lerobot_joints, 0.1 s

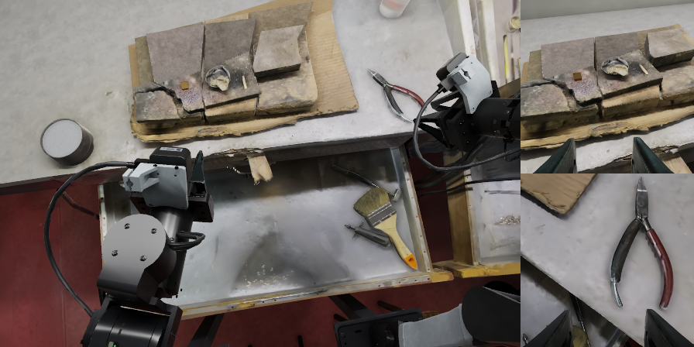R joints -23 116 124 -78 -28 -52, 440 -336 297, 45 31 -84, 55 -83 -1, 46. L joints -20 78 70 -16 -6 -2, 415 98 369, 89 -22 -40, -24 -97 0, 36. Camera 296 4 804, 17 -3 -98, -18 -98 0
{"right_j1.pos": -23.4, "right_j2.pos": 116.3, "right_j3.pos": 123.6, "right_j4.pos": -78.4, "right_j5.pos": -27.9, "right_j6.pos": -52.2, "right_grip.pos": 47, "left_j1.pos": -20.0, "left_j2.pos": 77.5, "left_j3.pos": 70.2, "left_j4.pos": -16.2, "left_j5.pos": -5.7, "left_j6.pos": -2.2, "left_grip.pos": 37}

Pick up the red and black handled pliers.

{"right_j1.pos": -22.5, "right_j2.pos": 116.8, "right_j3.pos": 121.8, "right_j4.pos": -75.6, "right_j5.pos": -27.4, "right_j6.pos": -50.7, "right_grip.pos": 46, "left_j1.pos": -20.0, "left_j2.pos": 77.5, "left_j3.pos": 70.1, "left_j4.pos": -16.2, "left_j5.pos": -5.7, "left_j6.pos": -2.2, "left_grip.pos": 37}
